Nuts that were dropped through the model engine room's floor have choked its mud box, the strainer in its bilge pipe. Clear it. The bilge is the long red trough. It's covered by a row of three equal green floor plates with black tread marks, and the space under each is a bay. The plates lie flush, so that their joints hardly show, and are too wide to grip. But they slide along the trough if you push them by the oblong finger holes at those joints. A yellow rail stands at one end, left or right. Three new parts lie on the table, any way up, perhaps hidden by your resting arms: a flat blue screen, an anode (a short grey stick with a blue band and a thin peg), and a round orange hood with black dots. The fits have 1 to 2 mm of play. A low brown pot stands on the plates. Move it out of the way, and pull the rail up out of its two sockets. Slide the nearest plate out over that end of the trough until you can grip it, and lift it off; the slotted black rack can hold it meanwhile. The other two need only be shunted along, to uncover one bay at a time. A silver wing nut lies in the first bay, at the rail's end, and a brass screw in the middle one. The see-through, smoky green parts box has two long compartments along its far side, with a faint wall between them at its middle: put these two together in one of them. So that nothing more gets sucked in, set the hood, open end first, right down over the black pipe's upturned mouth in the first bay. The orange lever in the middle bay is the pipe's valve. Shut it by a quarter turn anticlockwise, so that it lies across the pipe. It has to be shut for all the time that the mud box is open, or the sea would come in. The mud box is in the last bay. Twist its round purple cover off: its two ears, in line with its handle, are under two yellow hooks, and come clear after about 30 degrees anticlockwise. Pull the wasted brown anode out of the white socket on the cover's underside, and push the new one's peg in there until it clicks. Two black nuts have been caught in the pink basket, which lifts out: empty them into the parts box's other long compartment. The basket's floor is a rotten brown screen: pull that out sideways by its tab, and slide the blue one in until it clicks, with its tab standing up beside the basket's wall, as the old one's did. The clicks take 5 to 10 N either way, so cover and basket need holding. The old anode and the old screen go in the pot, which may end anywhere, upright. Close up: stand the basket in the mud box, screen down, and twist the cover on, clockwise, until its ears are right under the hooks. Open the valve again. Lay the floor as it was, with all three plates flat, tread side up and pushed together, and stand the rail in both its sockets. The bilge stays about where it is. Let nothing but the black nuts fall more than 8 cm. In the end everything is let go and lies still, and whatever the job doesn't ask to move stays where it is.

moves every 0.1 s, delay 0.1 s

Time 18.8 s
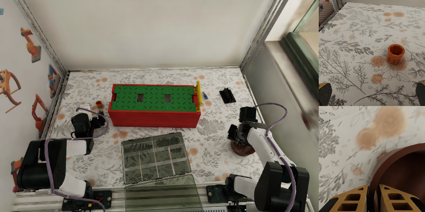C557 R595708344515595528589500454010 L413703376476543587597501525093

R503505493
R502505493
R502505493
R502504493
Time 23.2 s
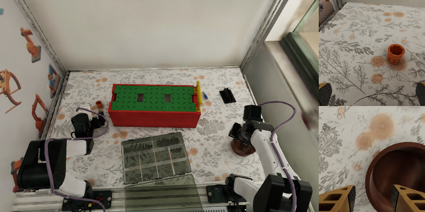C557 R595699344514593534587504451039 L413703376476543587597501525093

R478475521521508520500
R477477523521507521500
R477479526522506521500
R478482526522505522500
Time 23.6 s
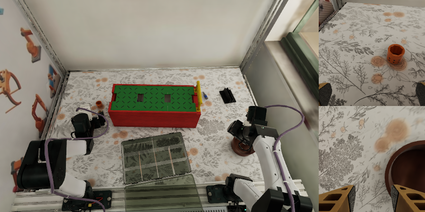C557 R590694346503588548580526446039 L413703376476543587597501525093

R478481527522504522500
R477477529524503523500
R476474531525502523500
R476471532525500524488
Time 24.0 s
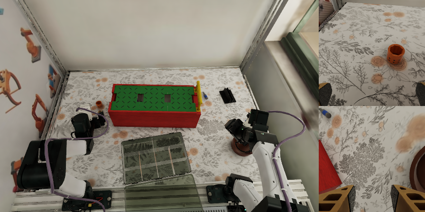C557 R585692350491579561569549447039 L413703376476543587597501525093

R476469532525499524488
R476468532524497524494
R475467530524496524500
R476465529523494523500
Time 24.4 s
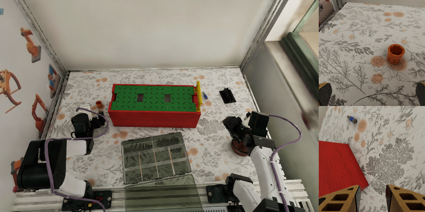C557 R580690355478567571556568453028 L413703376476543587597501525093

R476464528523493522500
R475463528523491522500
R475464528522490523500
R474464526520487522500
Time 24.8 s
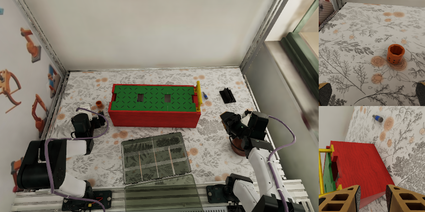C557 R575686361465550579541584464028 L413703376476543587597501525093

R473461525521486521500
R473461522520485519500
R473462519519484517500
R472463517518483516500
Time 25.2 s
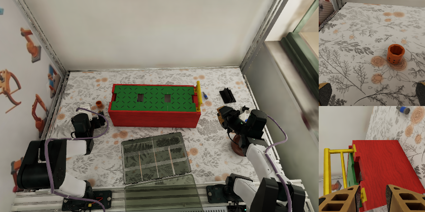C557 R569681368451531581522595477028 L413703376476543587597501525093

R472463516517482515500
R472465514516481513500
R473466512515481511500
R474465511515483509500
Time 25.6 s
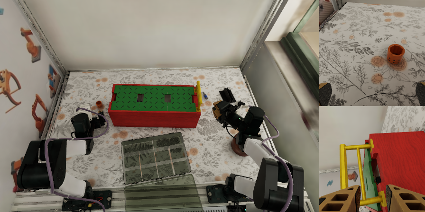C557 R564678373439518577509598484028 L413703376476543587597501525093

R480466508514486506500
R482466508514488504500
R484469507513489502500
R483473508512490502500
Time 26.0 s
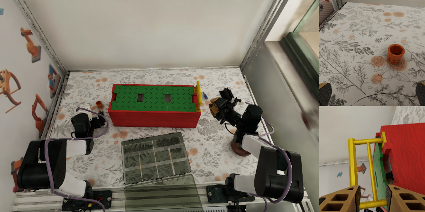C557 R560675375433511574503599488028 L413703376476543587597501525093

R484476507511490502500
R485478506510491502500
R486479506509492501500
R486480506509492500500
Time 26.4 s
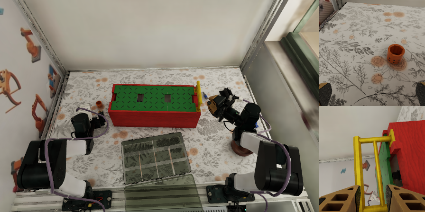C557 R558673377430507571500600491028 L413703376476543587597501525093

R487481505509493500500
R489483504508494500500
R491484503508494499500
R492485503508494499500
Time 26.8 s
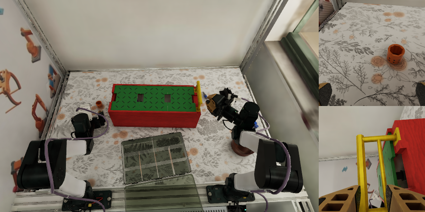C557 R557672377429506570500600492028 L413703376476543587597501525093

R492485503508494499500
R492485502507494499500
R492485502507494499500
R492485502507494499500
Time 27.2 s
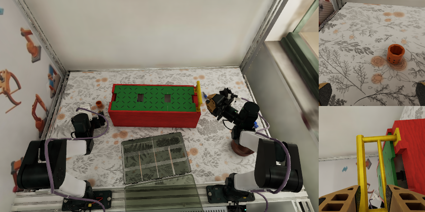C557 R557672378429506570500600492028 L413703376476543587597501525093

R492485502507495499500
R492485502507495499500
R492485502507495499500
R492485502507495499500
R492485502507495499500
R493487501507495499500
R495492500505496499500
R497497500502497500500
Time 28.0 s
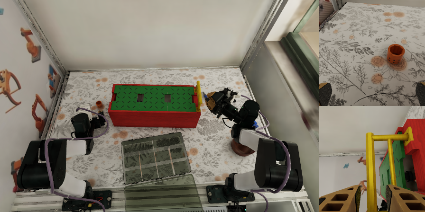C557 R555668378427503568501600497028 L413703376476543587597501525093

R498499500
hold
hold
hold
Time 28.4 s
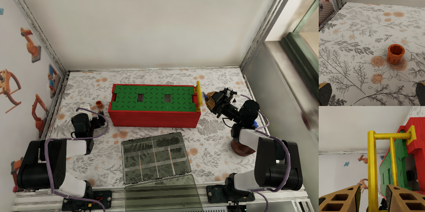C557 R555668378426502567501600498028 L413703376476543587597501525093

hold
hold
hold
hold
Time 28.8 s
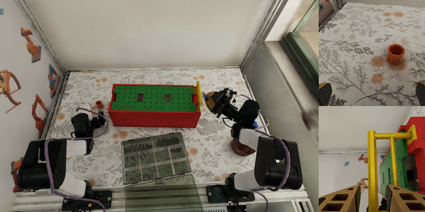C557 R555668378426502567501600498028 L413703376476543587597501525093

hold
R498500501
R497500503
R493500508
R492500511
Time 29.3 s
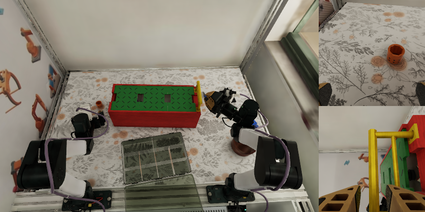C557 R554668379425501566501600498028 L413703376476543587597501525093

R493500510
R496500510500504500500
R498500511500505500500
R499500512500505500500
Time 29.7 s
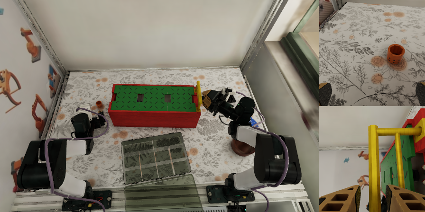C557 R549668380423502564501600498028 L413703376476543587597501525093

R499500512500504500500
R500501510500504500500
R500501509500504500500
R500501509500504500500
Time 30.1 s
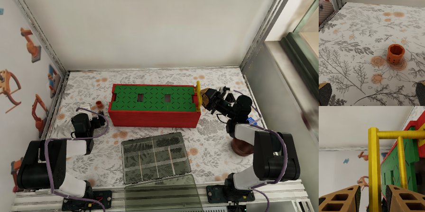C557 R548668382423502564501600498028 L413703376476543587597501525093

R501500508500504500500
R502500506500504500500
R503500505500504500500
R503501504500504500500
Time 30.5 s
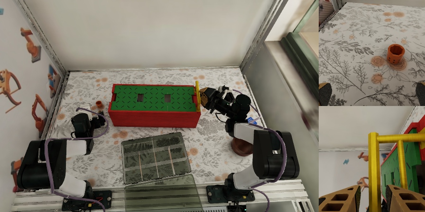C557 R547668383423501564501600499028 L413703376476543587597501525093

R503501504500504500500
R503501504500503500500
R503501503499503500500
R503501503499503500500
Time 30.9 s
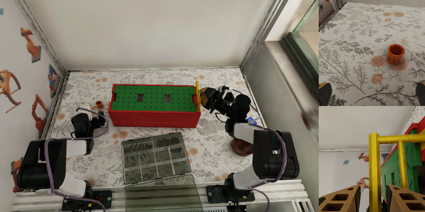C557 R547668384424501565501600499028 L413703376476543587597501525093

R503501503499503500500
R503501503499503500500
R503501503499503500500
R503501503499503500500
R502501502
R501501501
hold
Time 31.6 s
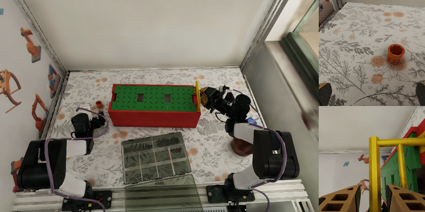C557 R548668384425501566501600499028 L413703376476543587597501525093

hold
hold
R498501500
R496501500
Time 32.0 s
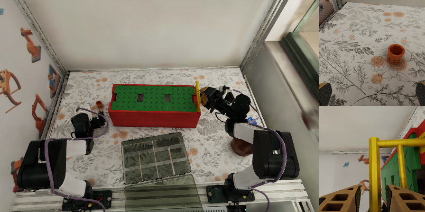C557 R548668385425501567501600499028 L413703376476543587597501525093

R496501499
R498501499
R498501498
R498501498
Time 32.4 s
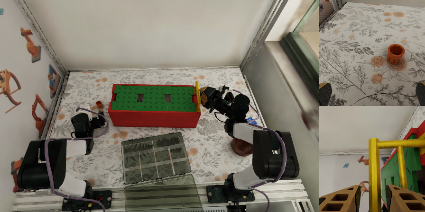C557 R547668385426501567501600499028 L413703376476543587597501525093

R498501498
R498501498
R498501498
R498501498
R498501498
R498501498
R498501498
R498501498
R498501498
R498501498
R498501499
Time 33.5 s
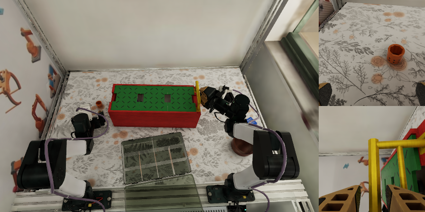C557 R547668385426502568501600498028 L413703376476543587597501525093

R499501499
R498501499
R499501499
R499501499
R498501499
R498501498500499500490
R498501498500499500490
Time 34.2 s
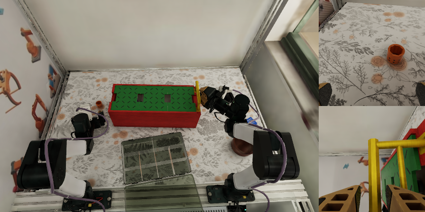C557 R547668385426502568501600498023 L413703376476543587597501525093

R499500499501499500494
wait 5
R500498498
R500496498502499499500
R500490496504499499500
R500485494506499499500
R500478492508499499500
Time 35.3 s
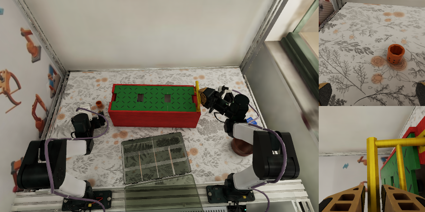C557 R547667384426502567501600498018 L413703376476543587597501525093

R500474491509500499500
R501471490510501499500
R501472490510501499500
R501475491509501499500
